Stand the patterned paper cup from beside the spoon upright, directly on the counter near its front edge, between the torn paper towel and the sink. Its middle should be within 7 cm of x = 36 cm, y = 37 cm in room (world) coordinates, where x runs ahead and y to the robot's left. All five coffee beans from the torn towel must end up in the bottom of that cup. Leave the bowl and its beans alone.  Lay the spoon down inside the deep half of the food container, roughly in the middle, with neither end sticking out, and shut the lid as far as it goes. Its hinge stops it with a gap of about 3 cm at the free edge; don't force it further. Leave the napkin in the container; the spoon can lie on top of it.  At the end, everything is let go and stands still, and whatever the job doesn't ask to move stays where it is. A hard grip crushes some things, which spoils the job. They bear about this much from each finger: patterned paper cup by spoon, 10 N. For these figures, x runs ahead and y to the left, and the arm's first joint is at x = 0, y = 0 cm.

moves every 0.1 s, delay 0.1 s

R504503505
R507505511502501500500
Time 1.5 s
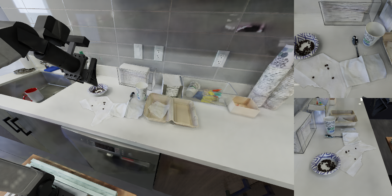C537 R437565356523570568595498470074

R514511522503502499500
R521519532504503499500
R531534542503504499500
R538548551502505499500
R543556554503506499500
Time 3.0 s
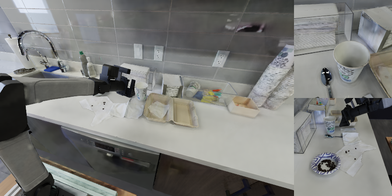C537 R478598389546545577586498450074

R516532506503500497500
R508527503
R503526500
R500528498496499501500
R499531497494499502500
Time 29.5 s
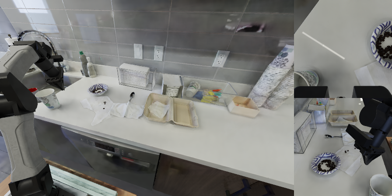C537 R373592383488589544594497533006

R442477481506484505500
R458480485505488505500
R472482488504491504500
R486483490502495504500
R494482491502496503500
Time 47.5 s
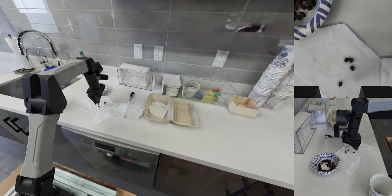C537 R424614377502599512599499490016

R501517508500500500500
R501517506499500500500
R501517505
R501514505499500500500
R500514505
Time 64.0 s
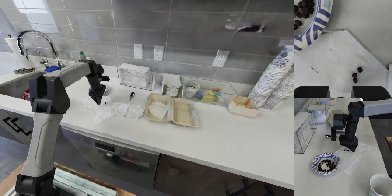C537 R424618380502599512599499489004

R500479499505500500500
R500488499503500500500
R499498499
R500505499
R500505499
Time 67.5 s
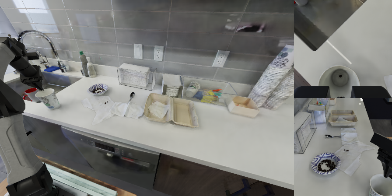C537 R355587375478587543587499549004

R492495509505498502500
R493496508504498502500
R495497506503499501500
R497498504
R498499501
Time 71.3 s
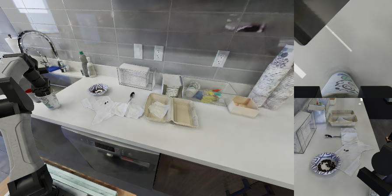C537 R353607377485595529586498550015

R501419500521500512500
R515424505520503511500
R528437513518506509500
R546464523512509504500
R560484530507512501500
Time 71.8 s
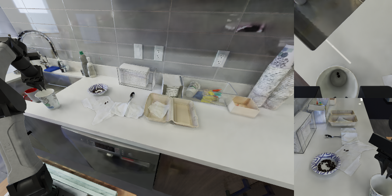C537 R358587376479587544588498547015

R566497529503512499500
R565502525501511498500
R562507521499510498500
R561513518497509498500
R561522515494509498500
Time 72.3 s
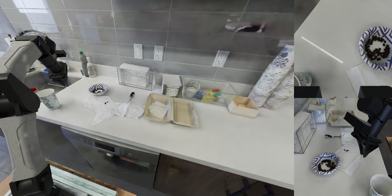C537 R386587386490587548596496528015

R561529512492509498500
R560533508490508498500
R559535504489508499500
R558536500489508499500
R558536498489508500500
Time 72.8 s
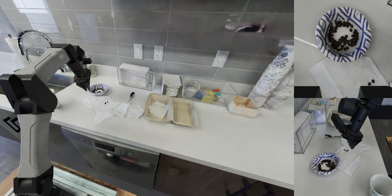C537 R412598389500593538599495511015

R551533497490506501500
R543533495490505501500
R526527498493502502500
R513518501496500502500
R503508503
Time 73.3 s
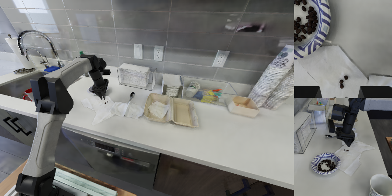C537 R432612386504597523600496500015

R499504504
R499502504
R499502504
R499502504
R500502504
R500501504
R500499503
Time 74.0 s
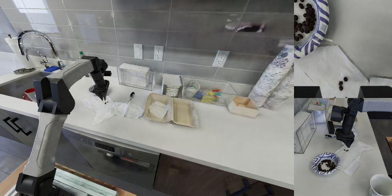C537 R432614387502597522600498501015

R500497502
R500497501
R501498501
hold
hold
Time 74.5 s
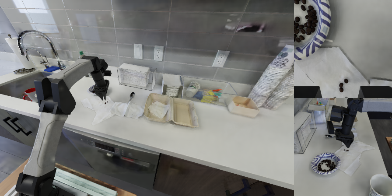C537 R432613387502597523600498502015

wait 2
R501507499498500500500
R502513499496500500500
R502513499496500500500
R501515499496500500500
R500513498496500500500
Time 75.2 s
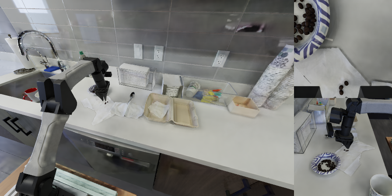C537 R432616387501598521600498502015

R501511498497500500500
R501510498
R501510498
R500512498497500500500
R500512498497500500500
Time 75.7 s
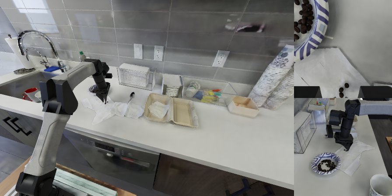C537 R432618387501598519600499502015

R501513499497500500500
R501513499497500500500
R501511499497500500500
R500509499
R500507499
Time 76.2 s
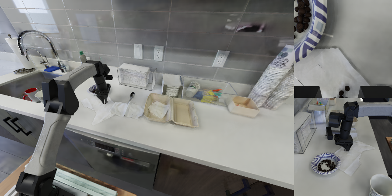C537 R432621387500599517600499502015

R501504499
R501504499
R501504499
R500504499
R501504499
R501503499
R501502500
hold
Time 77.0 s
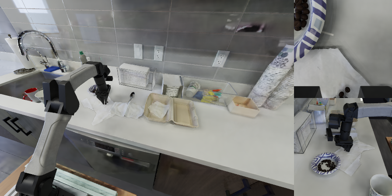C537 R431622386500599515600500502015

hold
R501499502
R501499502
R501499502
R500499502
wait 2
R501499502
R501500501
R500501500
R500501500501500500495
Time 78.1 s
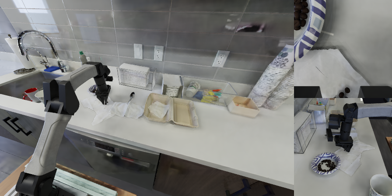C537 R431622386500599515600500502015

R500502500500500500495
R500501500500500500493
R500501499500500500495
R500501499500500500495
R500501499500500500495
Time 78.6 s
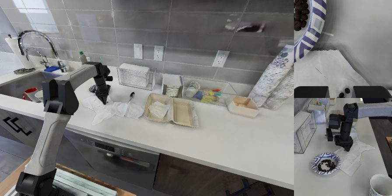C537 R431622386500599516600500502005

R500501499500500500495
R500502499499500500495
R500501499499500500505
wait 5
R500495499501500500500
R500489500502500500500
R500485500503500499500
R500482500504500499500
R500482500504500499500
R501482500504500499500
R501482500504500499500
R500482500504500499500
R500482500504500499500
R500482500504500499500
R501482500504500499500
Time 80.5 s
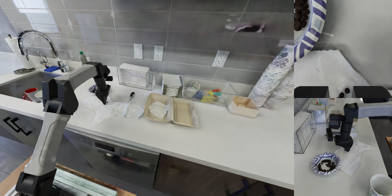C537 R431622387500599516600499502005

R501484500504500499500
R500487500
R500494499
hold
R500506499
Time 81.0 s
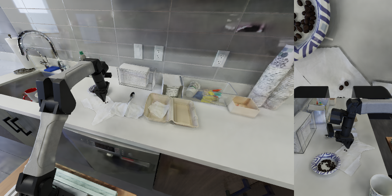C537 R431616387501598521600498502005

R500506499
R501505500
R501505500
R500504501
R500502502
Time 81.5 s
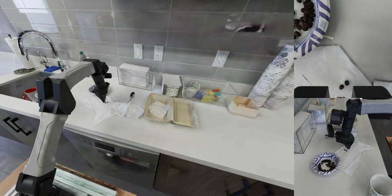C537 R431617386501598520600499502005

R501502502
R501502501
R501502501
R500502501
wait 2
R500496500501500500500
R500489500502500500500
R495473501507499499500
R490457502511498499500
R472442503515495499500
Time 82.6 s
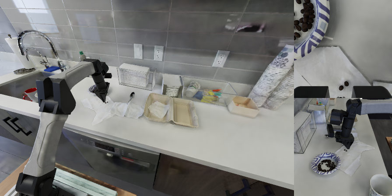C537 R432617387501598521600498502005

R455433505518492499500
R439432504519489499500
R433436503518489501500
R434445499516490502500
R437450496515492503500
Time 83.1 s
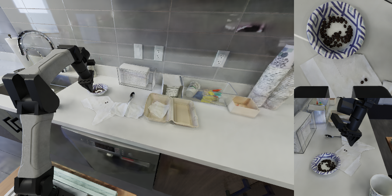C537 R413597388498592539598495517005

R435457493513492504500
R432461491512491505500
R428471489509490506500
R427479488507490506500
R428487486505491505500
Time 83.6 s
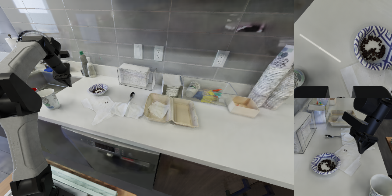C537 R385587385488588547594494535005

R428491484504491505500
R436494484503492505500
R443496484501494505500
R460498489501497504500
R472499494500499503500
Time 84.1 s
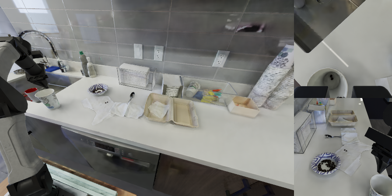C537 R358586378477586546586496550005

R485501498
R492502501499503502500
R495503501499503502500
R495504501499503502500
R495504501499502502500
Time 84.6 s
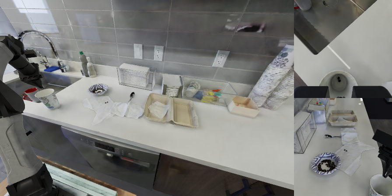C537 R354585377475585547585497552005

R496504500498502501500
R496505499
R497504499
R498503499
hold
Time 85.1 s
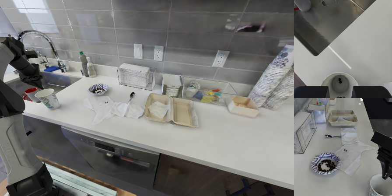C537 R353586377475585546586498550005

R500498499
R500498498
R501499498
R502502497
R501502498
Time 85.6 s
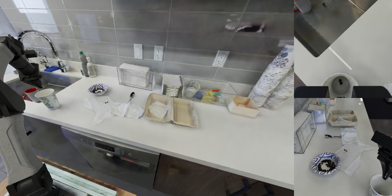C537 R352586377475585547587498550005

R501502498
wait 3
R500506500499500499500
R500510501498500499500
R499523502494500497500
R499536503491500495500
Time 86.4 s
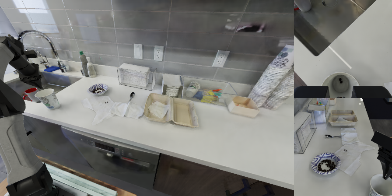C537 R352586377475585546587498550005

R499544503489500494500
R500543501489500494500
R501532500491500495500
R501524499493500496500
R501517500495500497500
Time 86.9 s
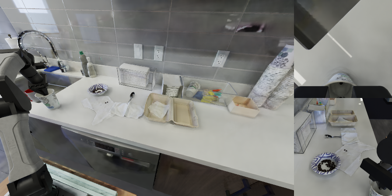C537 R352602378482593533586499550005

R500512500497500498500
R500505501499500500514
R500500501500500500511
R500499501501500500507
hold
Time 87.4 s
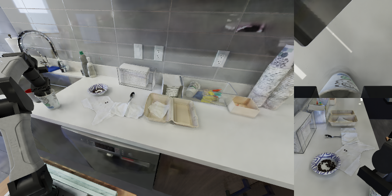C537 R352607377484594529586499550017

hold
hold
hold
hold
hold
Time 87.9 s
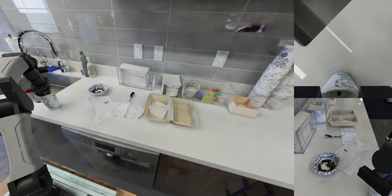C537 R353607377485594529586498550015

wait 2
R499494501502500502500
R499487501503500503500
R499469500508500505500
R500451500512500507500
R501433497517500510500
R502420496520500512500
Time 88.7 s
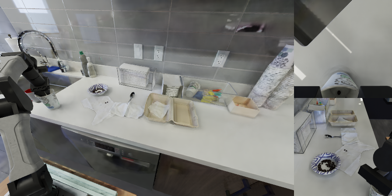C537 R353604377483593532586498550015

R515429501518506511500
R526445508513513510500
R539472515506520507500
R550493521500526505500
R554501522498528505500
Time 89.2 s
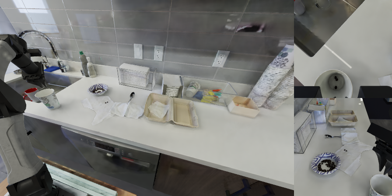C537 R359584378479585549592500540015

R552502519497528505500
R550505516497527505500
R549507515496527505500
R549512513495528504500
R550516512494528504500
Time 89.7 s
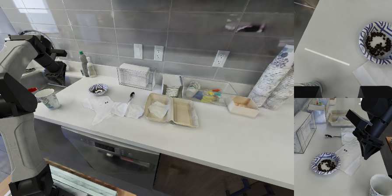C537 R380585386492585551600505506015

R551522511492528504500
R552527509491528504500
R553529506490528504500
R552528504490528503500
R552529501490527503500
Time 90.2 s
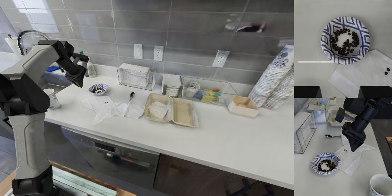C537 R401592391506589546595509471015

R551530500491527503500
R552529497491528504500
R553529495491528504500
R549534493490526503500
R545536492490524503500
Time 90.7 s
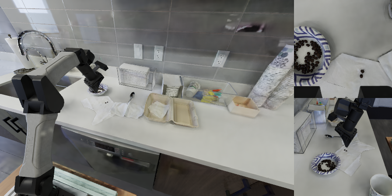C537 R422603392516593533580507440015

R530530493491518502500
R518525494492512502500
R508517494494507502500
R503509496496504502500
R503503496498503501500
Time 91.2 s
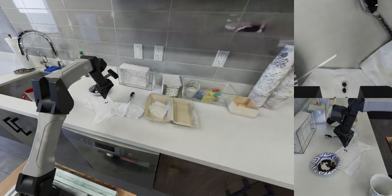C537 R432612391520595523568503426015

R503502496498502501500
R503503496498502501500
R503502496498502501500
R501503496
R501502497
R501502498
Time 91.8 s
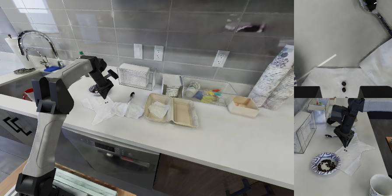C537 R431613391520596522567503426015

R501502499
hold
hold
hold
hold
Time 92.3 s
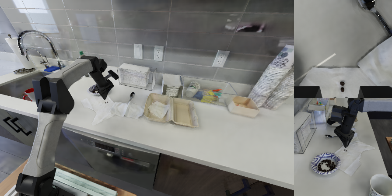C537 R432613390520596520566502425015

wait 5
R501506500499500500500
R501512500497500501500
R501513500497500501500
R501516500496500501500
R500513499
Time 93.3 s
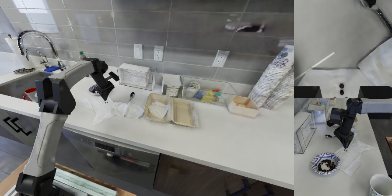C537 R432616390519597518566500425015

R500509500498499500500
R499506500
R500508500498499500500
R500510499
R500509499
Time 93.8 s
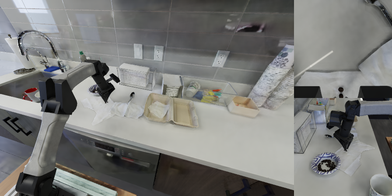C537 R432619390519597515566499425015

R500507499498499500500
R500508500
R500508501
R500507501
R500504501
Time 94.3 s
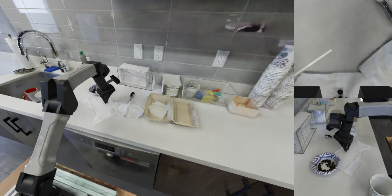C537 R432621389519597513566498425015

R500504501
R500504501
R500504501
R500504501
R500503501
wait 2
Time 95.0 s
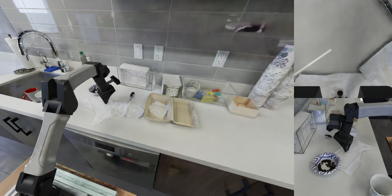C537 R432622389519597513566497425015

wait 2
R500501501
R499502500
R499502500500500500495
R500502500500500500495
R500502500499500500493
R500502499499500500495
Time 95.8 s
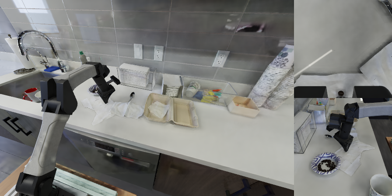C537 R432622390519597514566498425008

R500501499499500500495
R500502498499500500495
R500502498499500500495
R500502498499500500495
R500501498499500500505
R500502498
R500501498
hold
R500501499
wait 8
R500495499500500500500
R500489499502500500500
R500473500506500499500
R499457500510500498500
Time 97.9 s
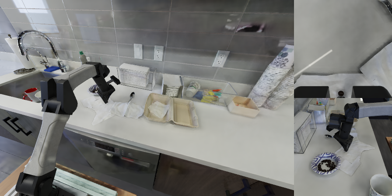C537 R432622390519597514566498425005

R487441501513494498500
R476426502517489497500
R462416502520482497500
R450413504521476497500
R445418501521473497500
R445426499519473498500
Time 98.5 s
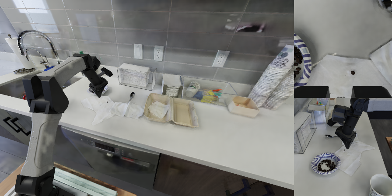C537 R422608390518595526577503436005

R447432496518473499500
R448435495518472500500
R447439494517472500500
R446441493517471500500
R444445492517470500500
